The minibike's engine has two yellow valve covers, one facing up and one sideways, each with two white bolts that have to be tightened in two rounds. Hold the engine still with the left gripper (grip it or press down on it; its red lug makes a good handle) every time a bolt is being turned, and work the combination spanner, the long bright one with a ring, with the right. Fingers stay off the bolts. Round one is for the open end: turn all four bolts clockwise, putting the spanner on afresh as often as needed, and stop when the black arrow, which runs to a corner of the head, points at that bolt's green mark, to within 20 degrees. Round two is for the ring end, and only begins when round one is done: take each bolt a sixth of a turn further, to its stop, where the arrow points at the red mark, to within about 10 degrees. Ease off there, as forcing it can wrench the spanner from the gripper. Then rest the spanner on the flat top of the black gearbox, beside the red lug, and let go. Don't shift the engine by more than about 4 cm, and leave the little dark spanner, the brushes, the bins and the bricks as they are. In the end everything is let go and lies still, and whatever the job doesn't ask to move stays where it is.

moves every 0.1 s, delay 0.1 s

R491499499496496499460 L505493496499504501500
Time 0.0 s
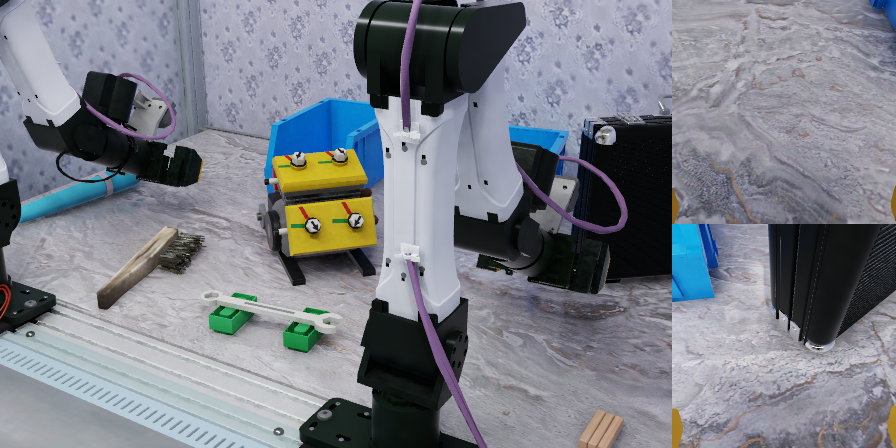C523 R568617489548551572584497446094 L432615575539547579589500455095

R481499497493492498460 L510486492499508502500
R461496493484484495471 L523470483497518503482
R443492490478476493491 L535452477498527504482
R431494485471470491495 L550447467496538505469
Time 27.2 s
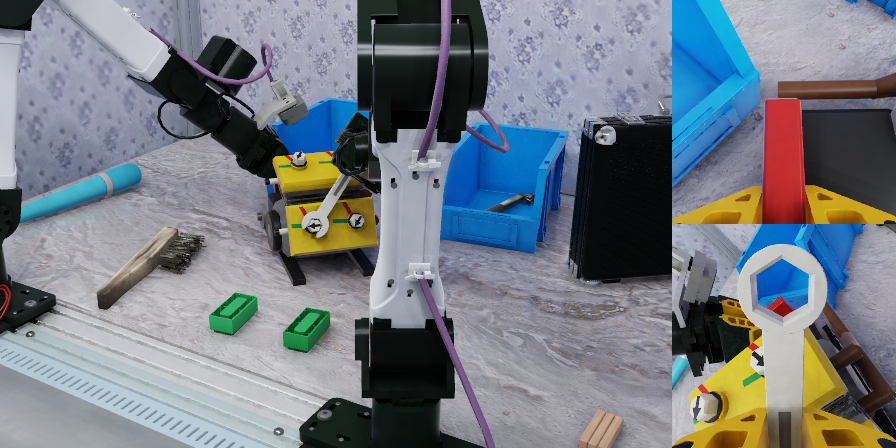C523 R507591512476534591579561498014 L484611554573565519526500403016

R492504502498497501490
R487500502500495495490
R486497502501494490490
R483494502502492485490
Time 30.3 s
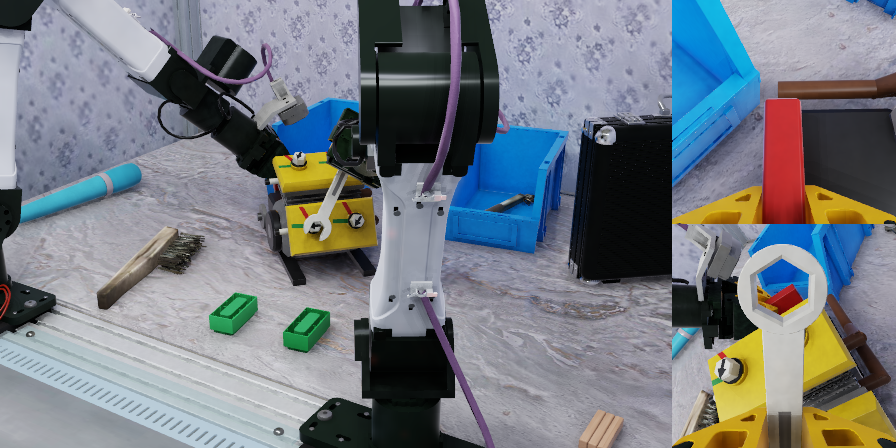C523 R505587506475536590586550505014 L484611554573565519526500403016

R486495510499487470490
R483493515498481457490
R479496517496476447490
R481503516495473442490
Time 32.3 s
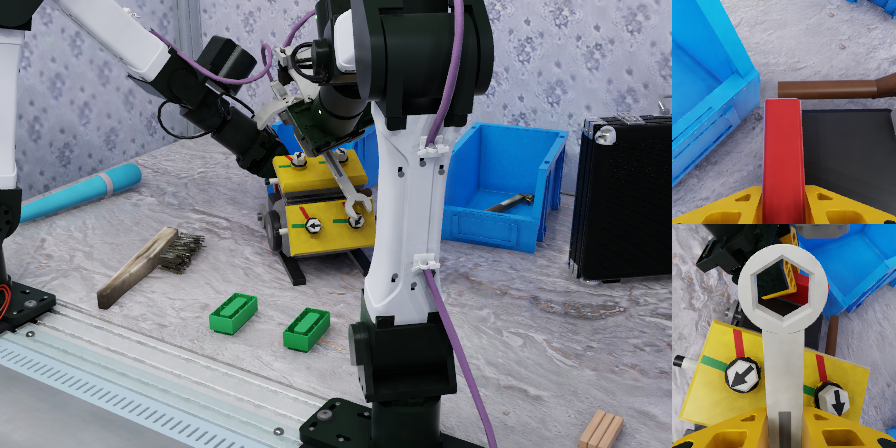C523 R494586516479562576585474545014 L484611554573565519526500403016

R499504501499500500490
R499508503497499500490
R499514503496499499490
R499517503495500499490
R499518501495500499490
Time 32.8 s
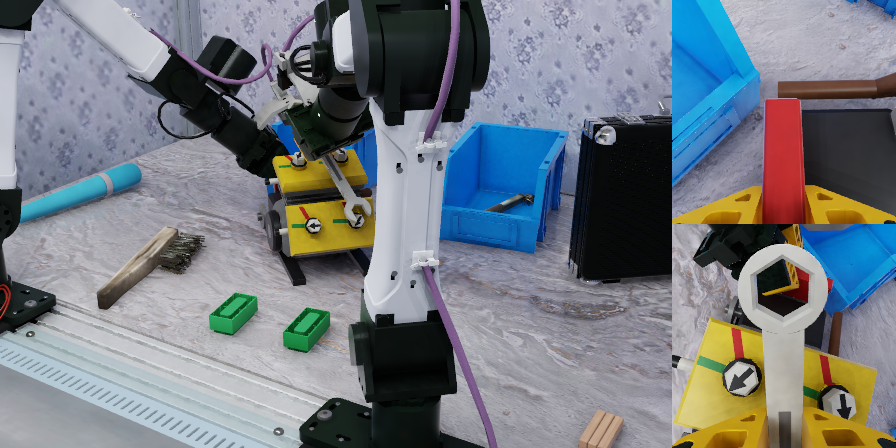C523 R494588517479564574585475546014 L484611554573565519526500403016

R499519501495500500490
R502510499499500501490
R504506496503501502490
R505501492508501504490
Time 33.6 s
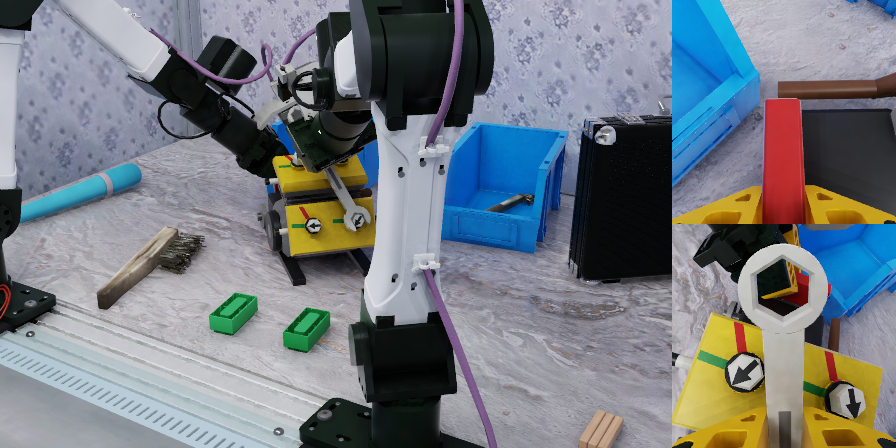C523 R494589516478555580585471543014 L484611554573565519526500403016

R505495492513500507490
R504497494509500506490
R504497495506500505490
R504498496504500504490
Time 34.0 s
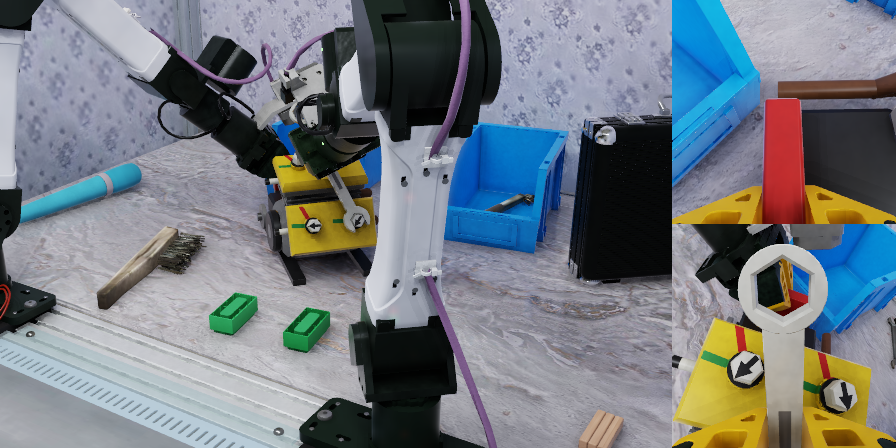C523 R494588514476546585586469541014 L484611554573565519526500403016

R504499496504500504490
R504499496503500504490
R504499496503500504490
R503499497502500503490
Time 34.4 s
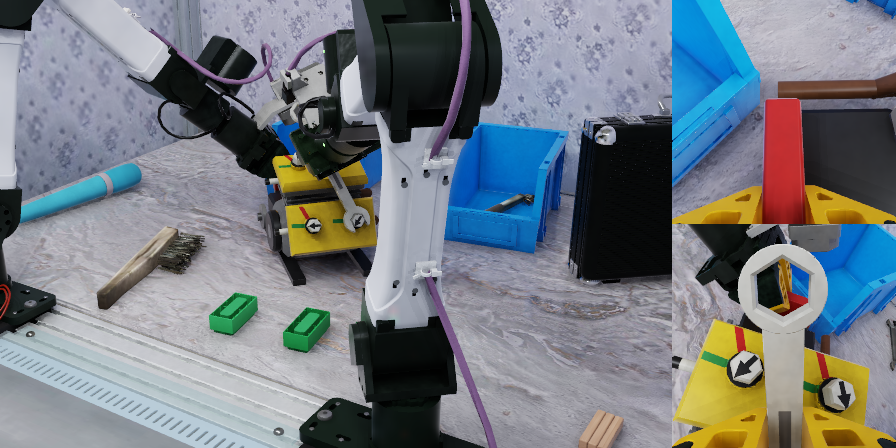C523 R495588514476544586586470540014 L484611554573565519526500403016

R502500498
R501501499
R501501499
hold
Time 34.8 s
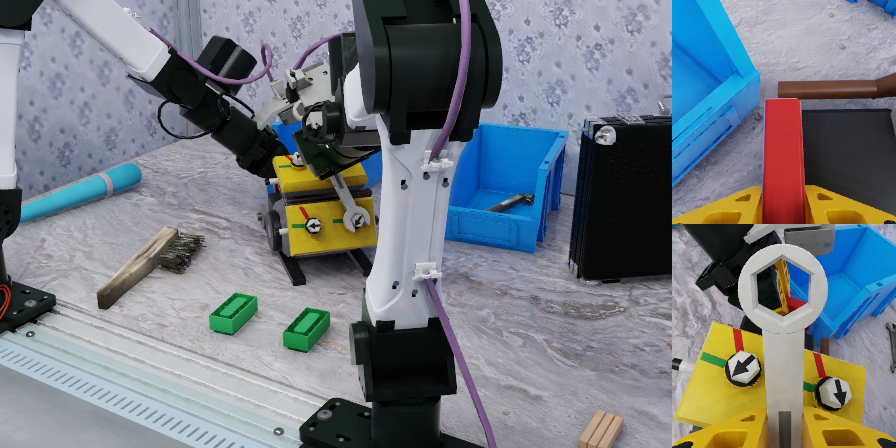C523 R495588514475542587587471540014 L484611554573565519526500403016

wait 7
R504501500499502503490
R507500501499503507490
R515498502497507517490
R522498504496511525490
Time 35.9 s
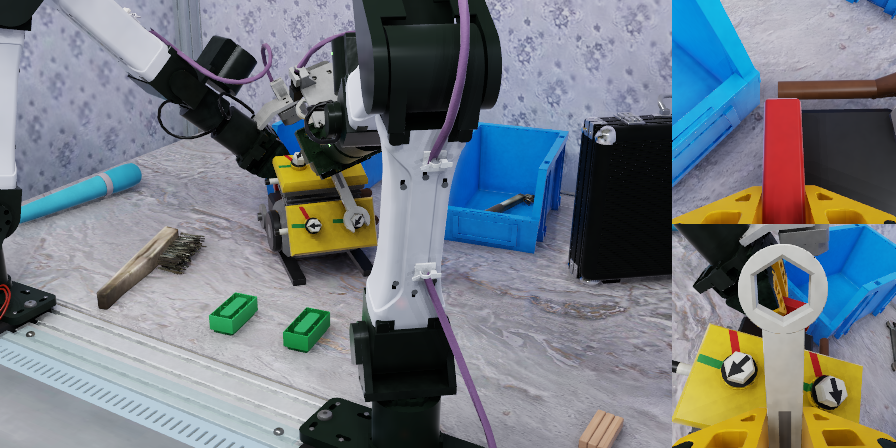C523 R496587514474541587589475538014 L484611554573565519526500403016

R529499505494514533490
R534501505493516538490
R536506506491517542490
R536510506489517543490
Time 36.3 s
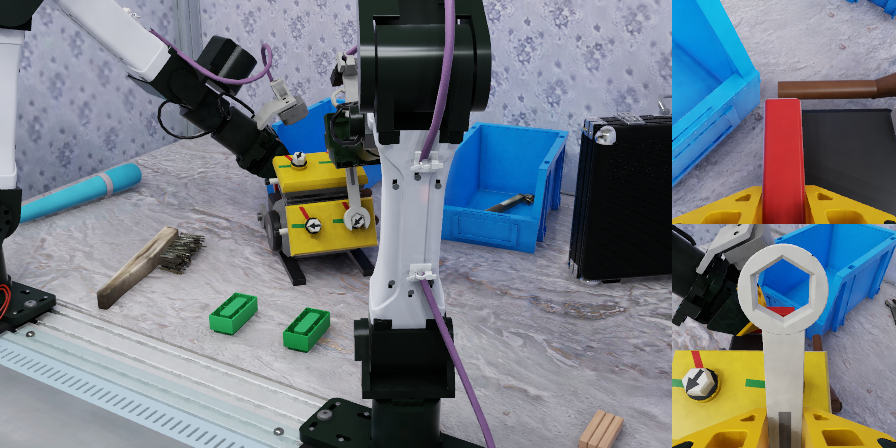C523 R505586515473536589596505527014 L484611554573565519526500403016

R534515506488516543490
R532519506487515543490
R527520504489513538490
R522519503490511533490
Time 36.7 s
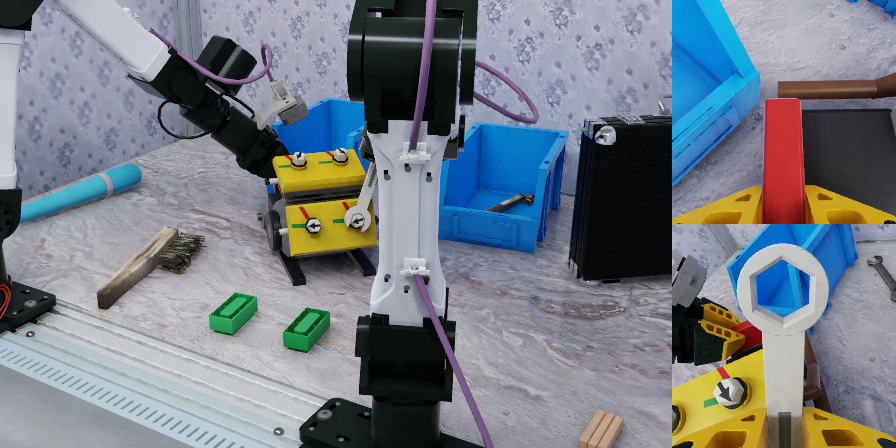C523 R516588516475535590589545508014 L484611554573565519526500403016

R514516502492508524490
R509513502494506519490
R502509502496503512490
R497506503498500506490
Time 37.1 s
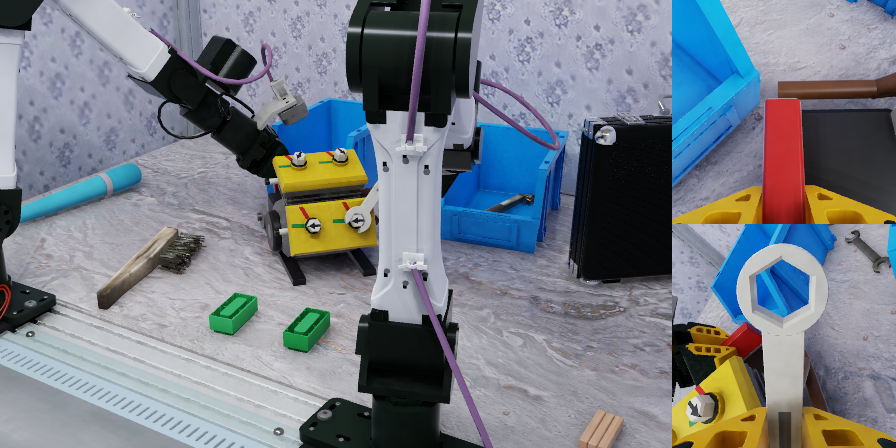C523 R521592516476535591578563496014 L484611554573565519526500403016

R490501503500497498490
R486497503502494491490
R483494503503493487490
R482492502504492482490
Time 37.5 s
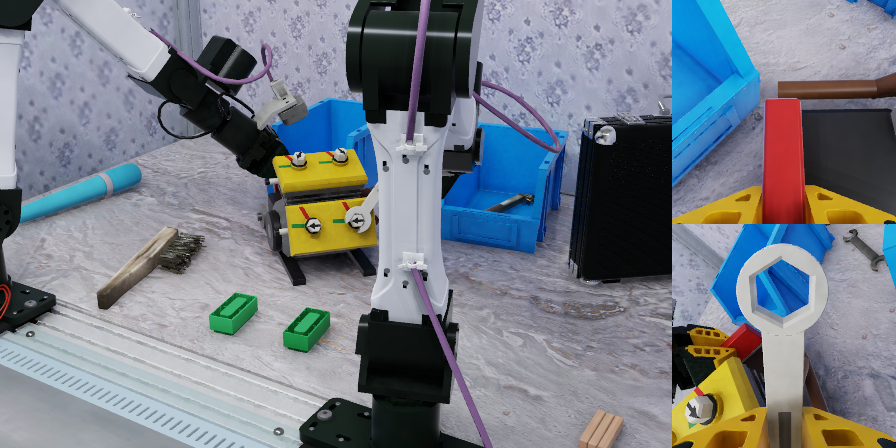C523 R521591516476535591578562497014 L484611554573565519526500403016

R486493501503493485490
R491494499502495489490
R496495495500497493490
R498494490500497495490
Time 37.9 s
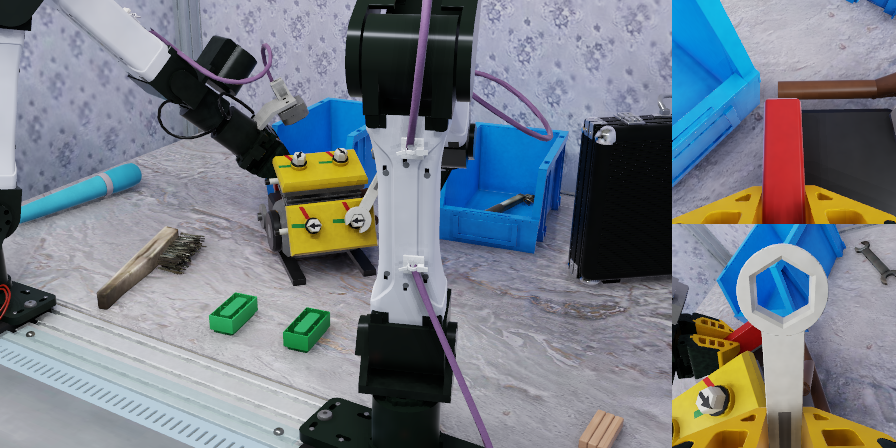C523 R519590516476534591584554502014 L484611554573565519526500403016

R499493487500498496490
R499494485500497497490
R499496487499497498490
R499497489499497498490
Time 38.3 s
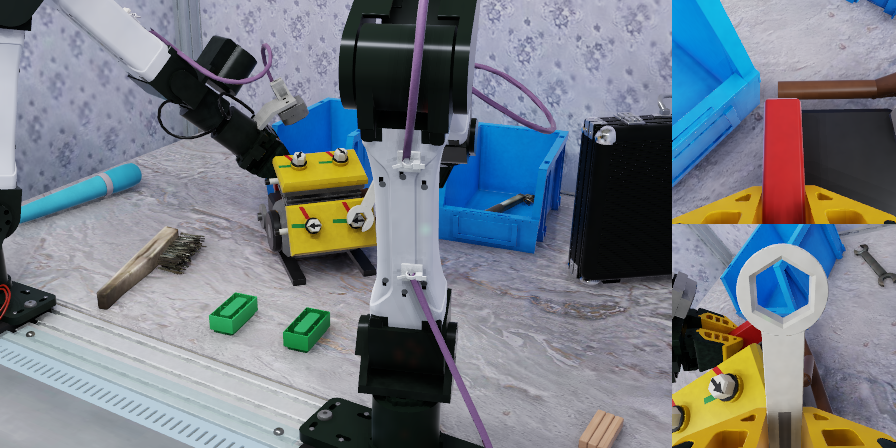C523 R519587512476534591586552503014 L484611554573565519526500403016

R496499493499497498490
R495501496499496499490
R495501498500496499490
R495500499500496499490
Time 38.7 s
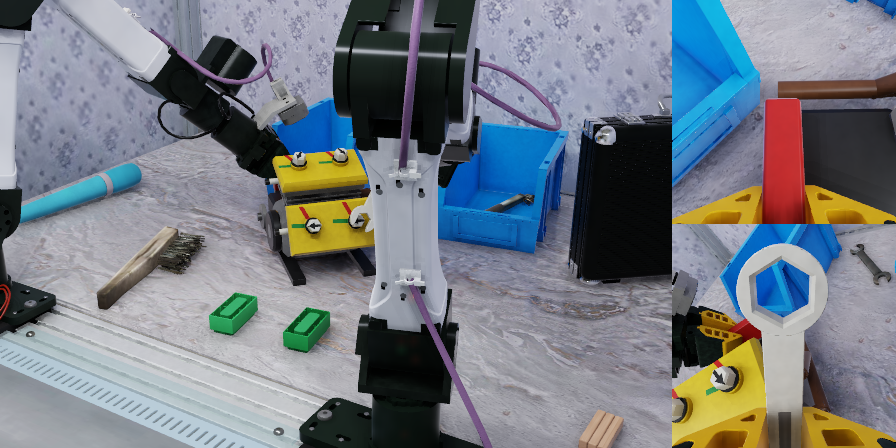C523 R520587510477535591586551502014 L484611554573565519526500403016

R495500499500497498490
R496499500500497498490
R496499500
R496498500
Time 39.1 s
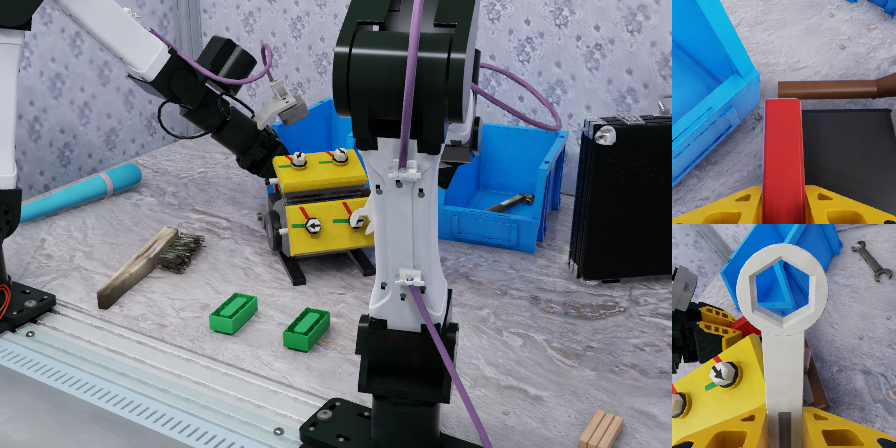C523 R520587510476536590586551503014 L484611554573565519526500403016

R497497501
R498497501
R499496502
R500496502
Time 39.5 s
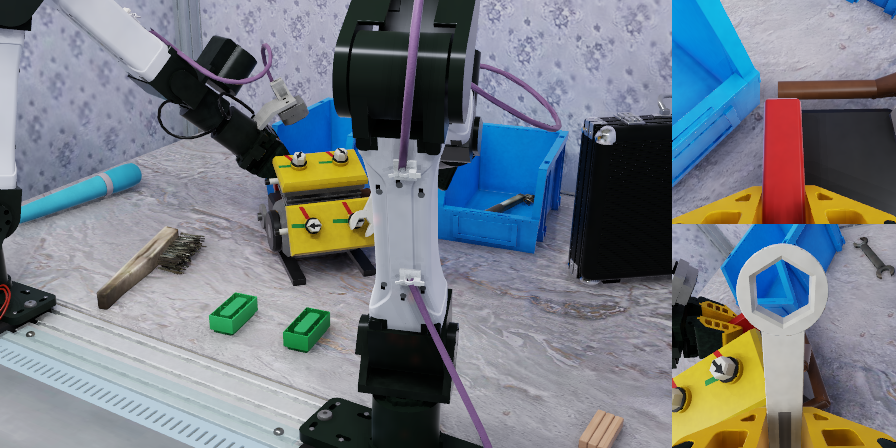C523 R519588509475536590586550504014 L484611554573565519526500403016

R500496502
R502496498500501501490
R504495493499502502490
R509500483490508508490
R516507475481514514490
R525521468468524523490
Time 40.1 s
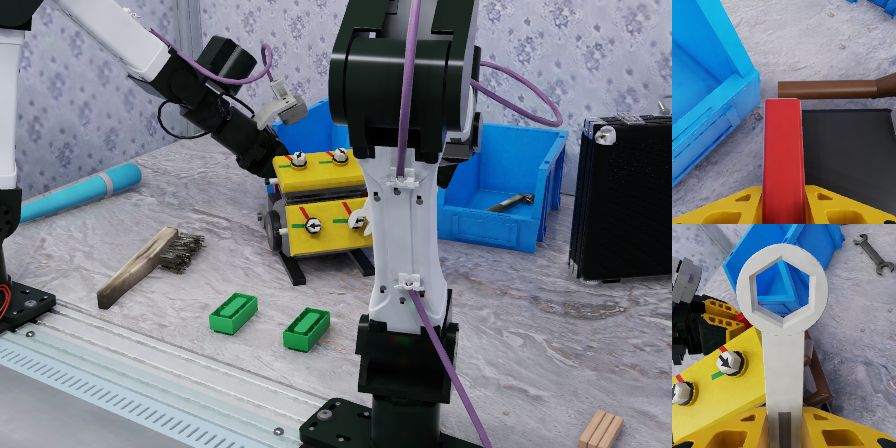C523 R519587507475539589585552501014 L484611554573565519526500403016

R531532465458533530490
R533542461452541533490
R533549456448547533490
R533555452447552531490
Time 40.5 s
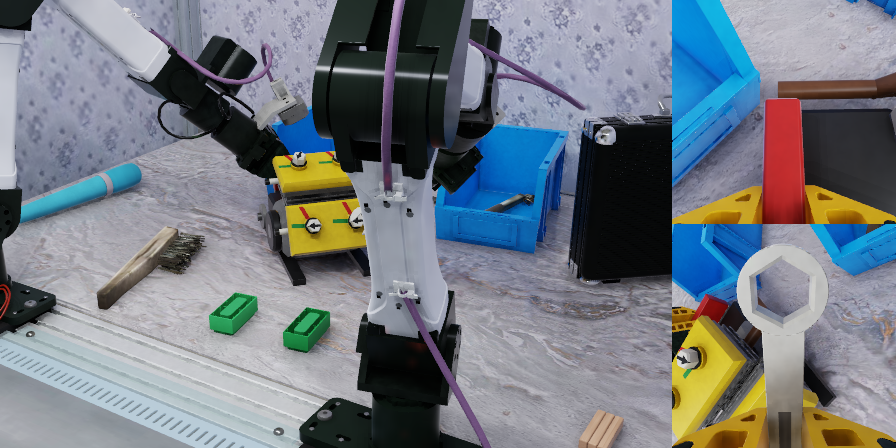C523 R527590499485561578565565461014 L484611554573565519526500403016

R533558449446555529490
R533557445447559525490
R533553444447561521490
R530550445451559516490
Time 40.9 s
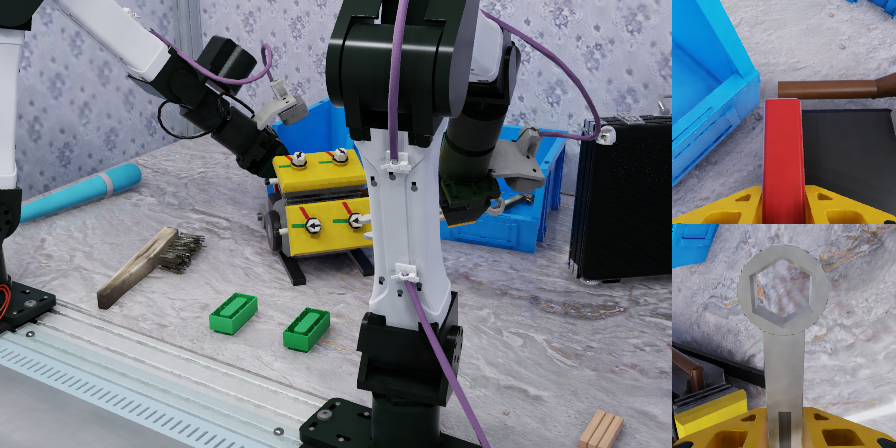C523 R536603489495588548517548414014 L484611554573565519526500403016

R527547446453556511490
R519546451462544507490
R512544458470533504490
R506539466478521502490
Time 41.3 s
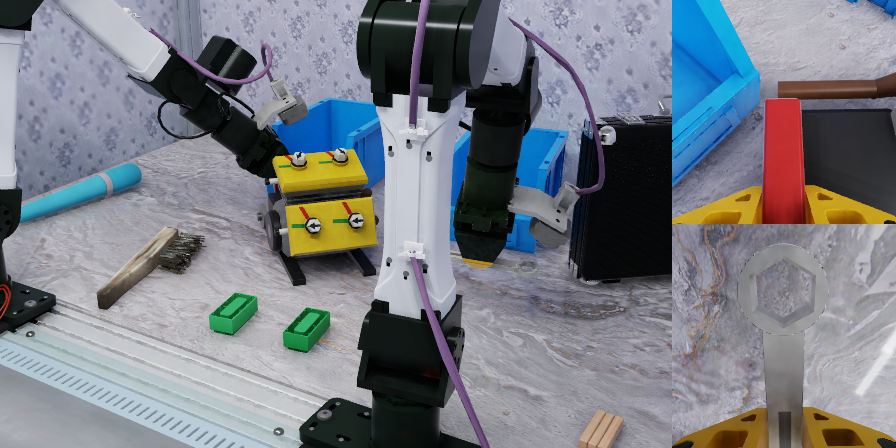C523 R544615481498599517470515406014 L484611554573565519526500403016

R502538471483513501490
R501537473485509501490
R501535476487506500490
R501530478489505500490
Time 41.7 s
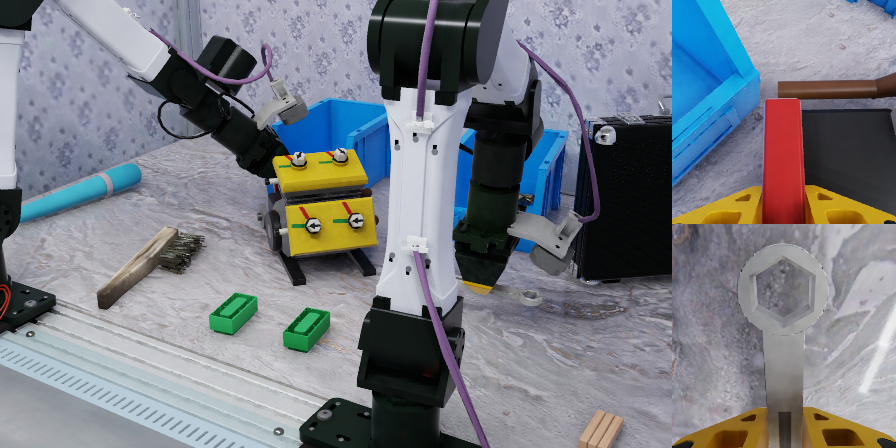C523 R544622478498600509460508409014 L484611554573565519526500403016

R501528479489505500490
R500526478489504500490
R500525477489504500490
R500522476488504500490
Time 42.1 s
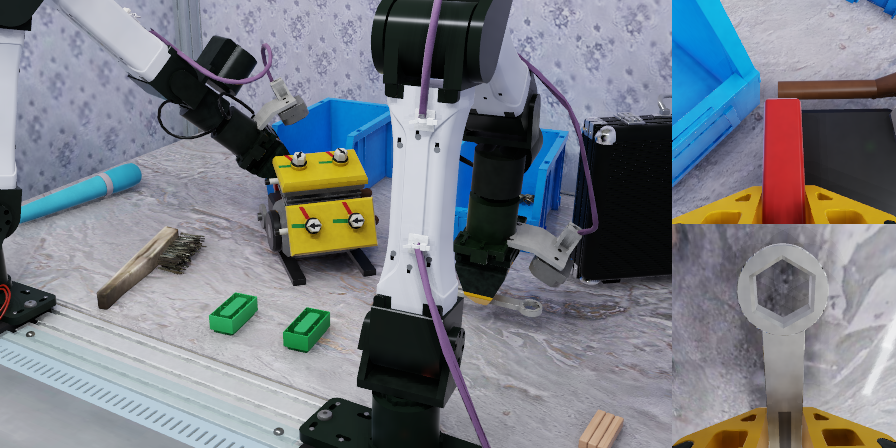C523 R545625479499599510459509409014 L484611554573565519526500403016

R499519476488504501490
R499518476488504501533
R499517476488504501533
R499517476488504501526
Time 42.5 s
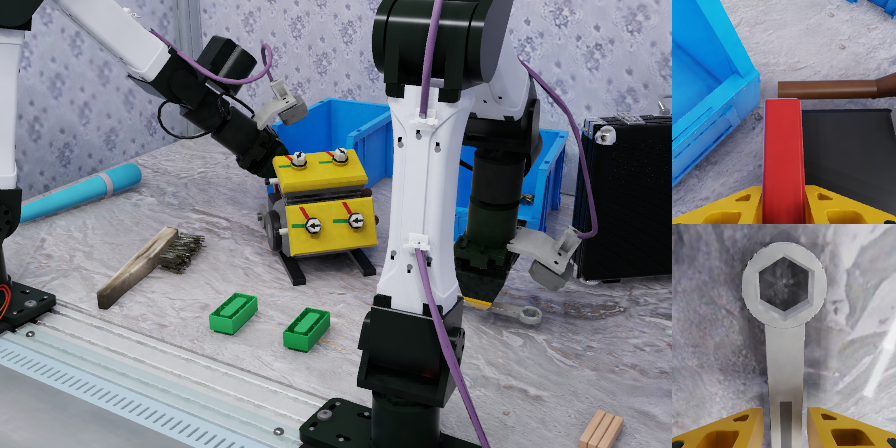C523 R545626479499599510459509409032 L484611554573565519526500403016

R499516476489503501500
R498511480491502501500
R498505487494501500500
R498498491496501500500
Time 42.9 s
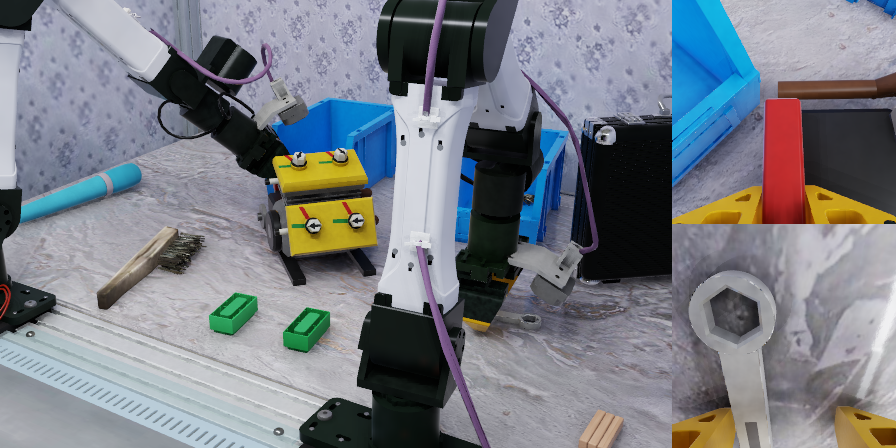C523 R545630475499600504456503410045 L484611554573565519526500403016

R498494492496500500500
R498484492496500500500
R498474492496499501500
R497467497498491500500
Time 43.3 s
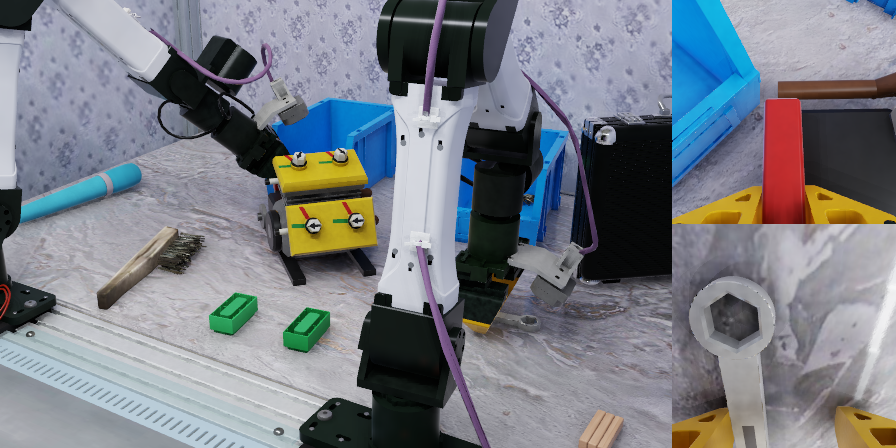C523 R545630473499600500455500410046 L484611554573565519526500403016

R497461503501483499500
R495466505503463499500
R492473505503445500500
R491480505502429500500
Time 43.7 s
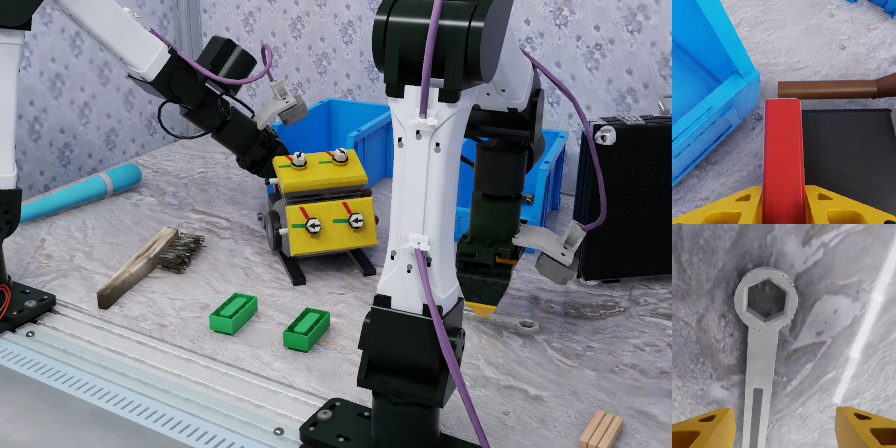C523 R545624472499600498470498405046 L484611554573565519526500403016

R489482508503419500500
R489483511504413500500
R489483512505410500500
R490484512505409500500
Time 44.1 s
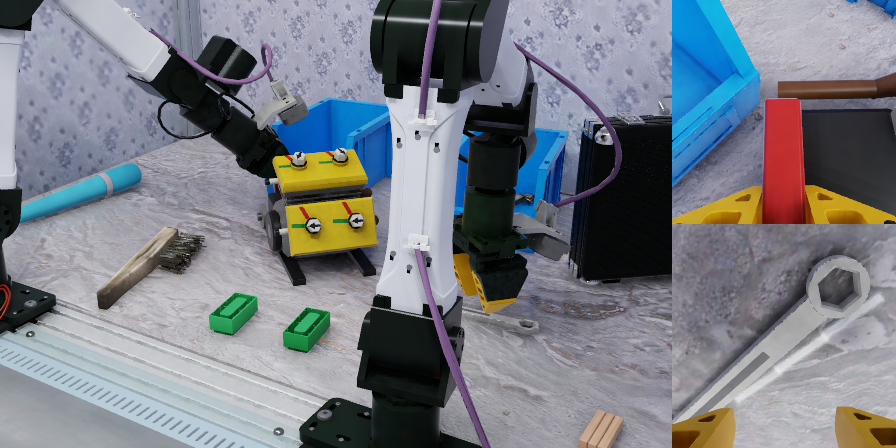C523 R542622473498600497540498408046 L484611554573565519526500403016

R490484512505408500500
R490484513505408500500
R490484513505408500500
R490484514505408500500
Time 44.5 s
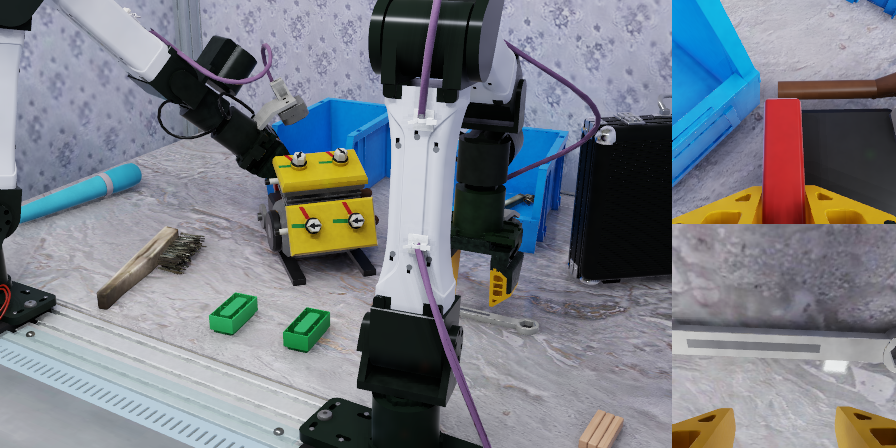C523 R540622474498600496595501468046 L484611554573565519526500403016

R490484513505407501500
R490484514505410501500
R489484514505412501500
R490485513504427501500
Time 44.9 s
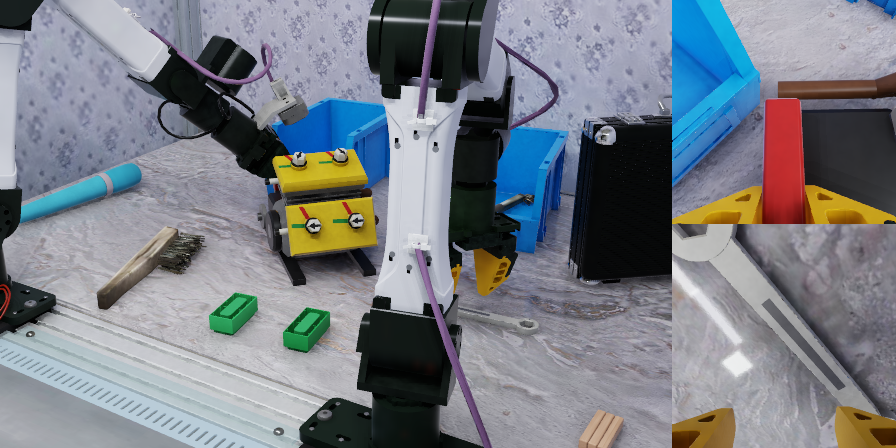C523 R538621475499600495588503548046 L484611554573565519526500403016

R491485512504442501500
R493485510504462501500
R494486509504476501500
R494487509504485501500
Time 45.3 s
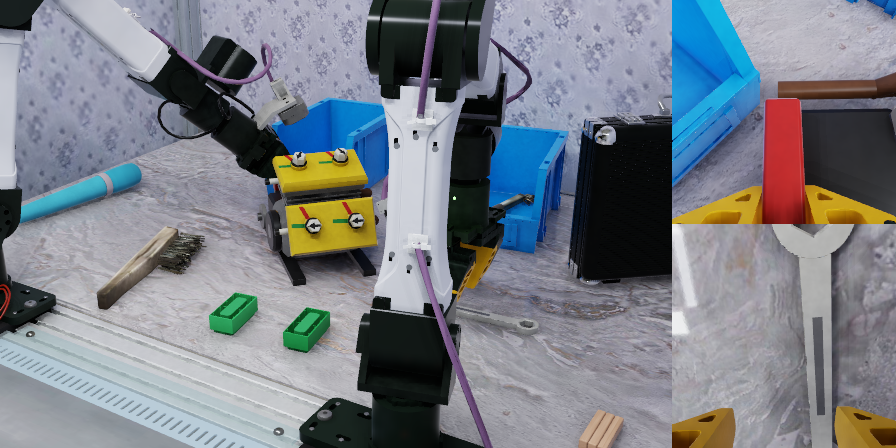C523 R537621476500600495554504584046 L484611554573565519526500403016

R494487509504490501500
R494487509504492501500
R494487509504494502500
R495488508504495501500
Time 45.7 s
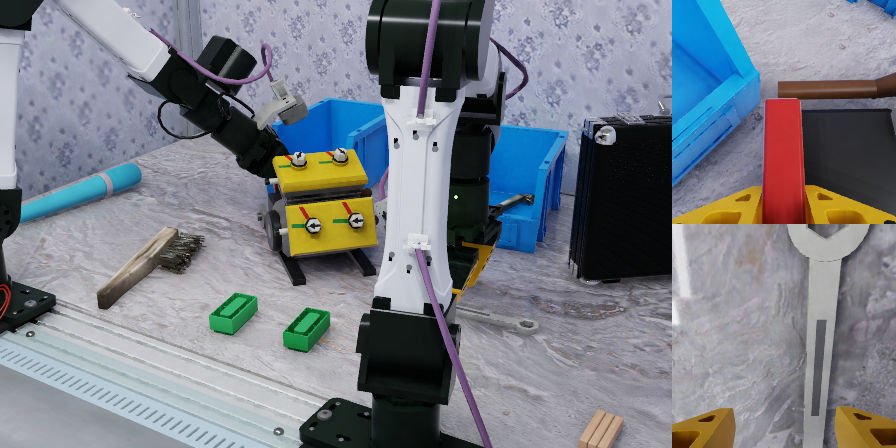C523 R536620477501600495547504588046 L484611554573565519526500403016

R496491504503497501500
R496494502
R497497501
R497500501
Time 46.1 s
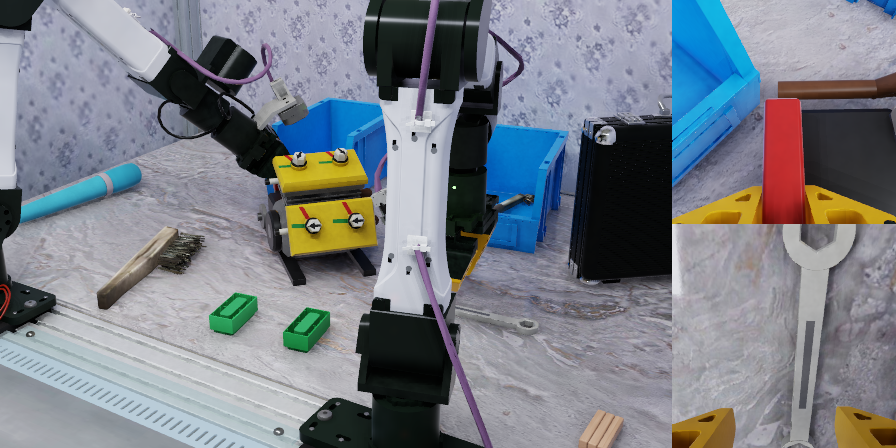C523 R536618478501600498543502590046 L484611554573565519526500403016

R498500501
hold
hold
hold
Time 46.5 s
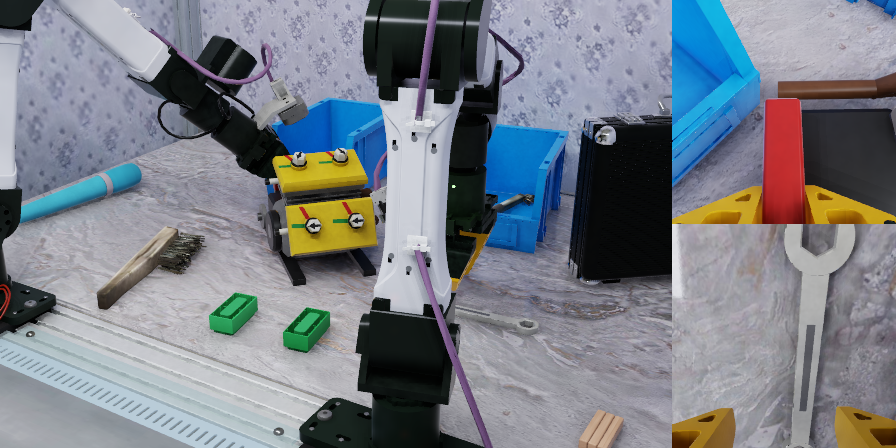C523 R535618478500600498543502590046 L484611554573565519526500403016

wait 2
R499505504501502501500
R498510508501503501500
R496518513502504502500
R495526518502505502500
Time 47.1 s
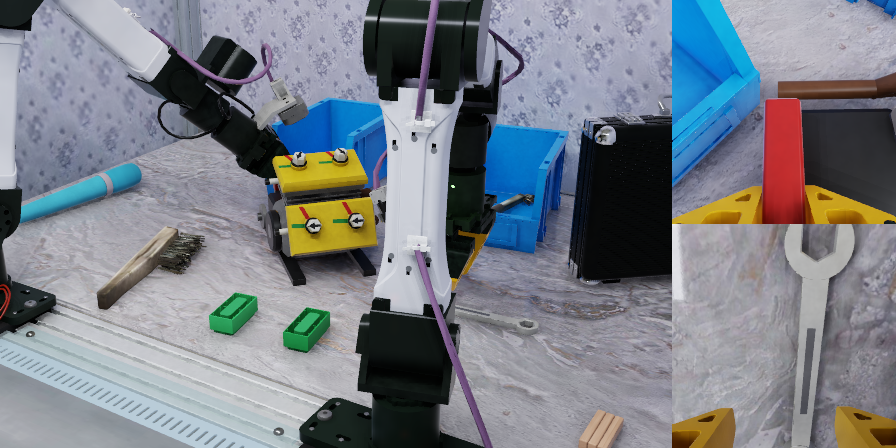C523 R535618478499600498544502590046 L484611554573565519526500403016

R497531517502505501500
R499531513501504501500
R500528508501504500500
R500529503500503500500
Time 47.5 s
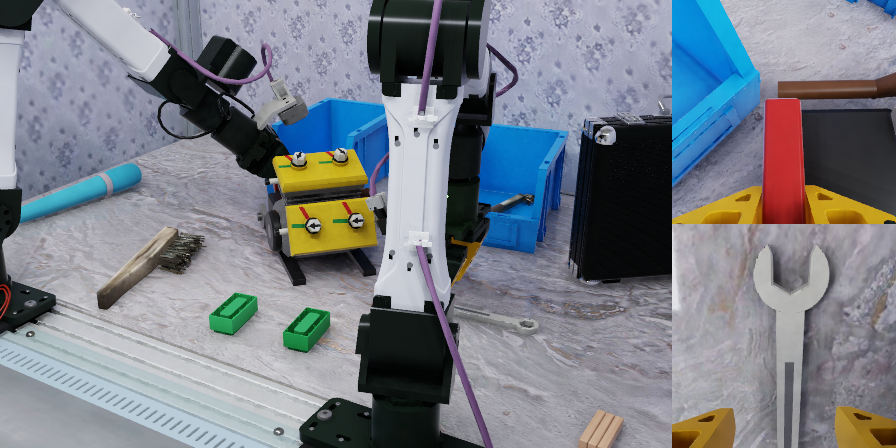C523 R534622483498600501546500589046 L484611554573565519526500403016

R500528499
R500526499
R500522499
R500519499
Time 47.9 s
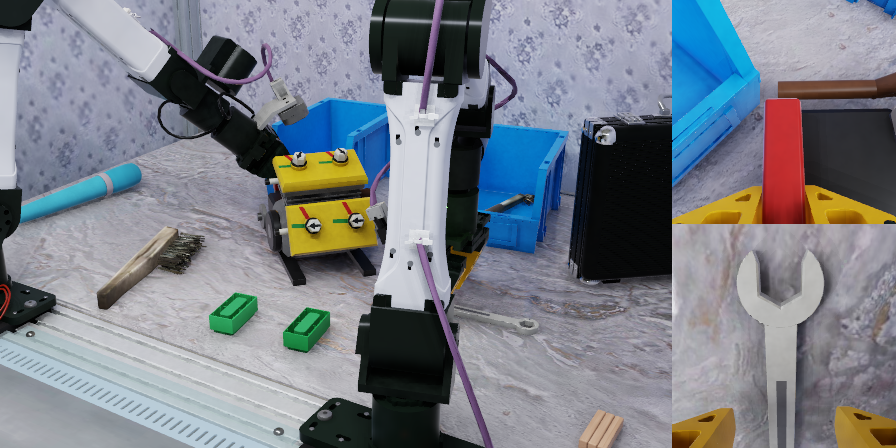C523 R534626483498600501547500588046 L484611554573565519526500403016

R499518497
R499517496
R499517496
R499517496
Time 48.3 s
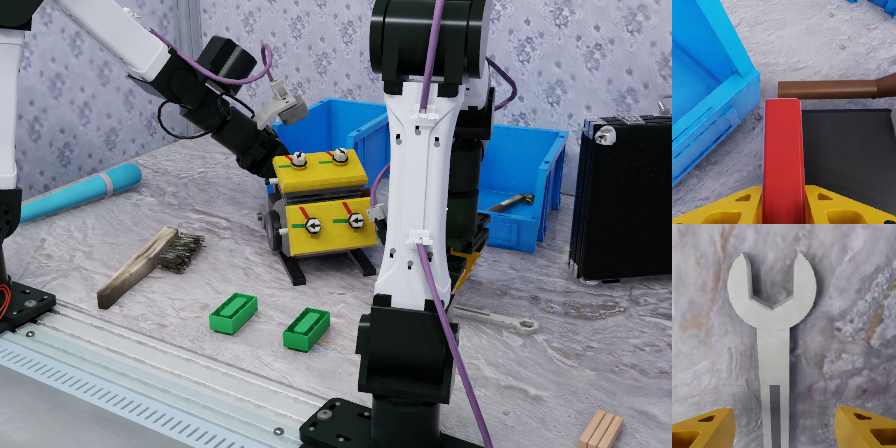C523 R534626484498600502547499588046 L484611554573565519526500403016

R499514496
R500508499
R500502501
hold
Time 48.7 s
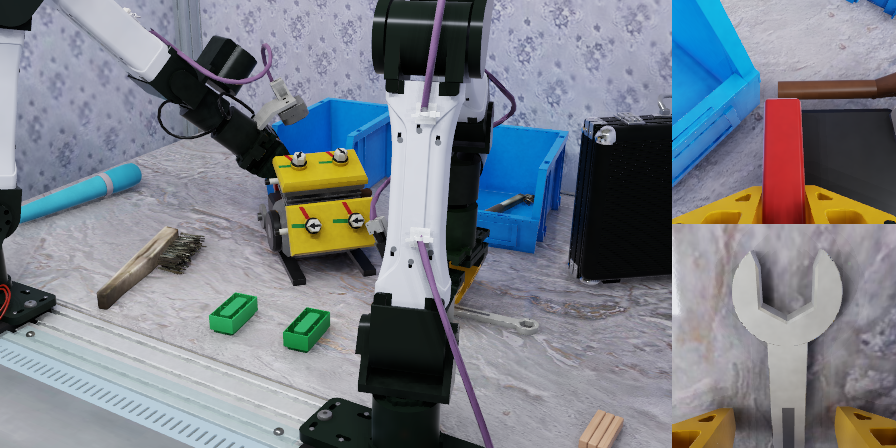C523 R534630483498600500548501588046 L484611554573565519526500403016

hold
hold
hold
R500500499500500500483
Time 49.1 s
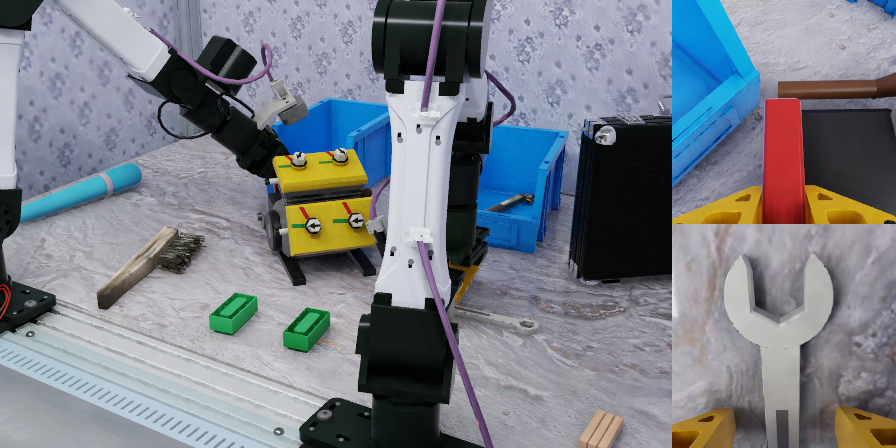C523 R534630483498600501548500588046 L484611554573565519526500403016

R500499499500500500483
R500499499500500500477
R501499499500500500486
R501499499500500500492
